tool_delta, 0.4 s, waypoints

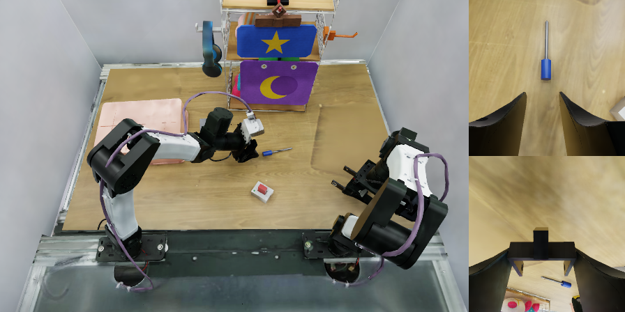R 348 795 340, 0 100 0, -69 0 -72, 72. L 48 804 477, 84 48 25, 29 0 -96, 40. Camera 861, -2 87 49, 100 2 0

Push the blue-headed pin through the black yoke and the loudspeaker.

R500500500500500500459 L489504553497501501499
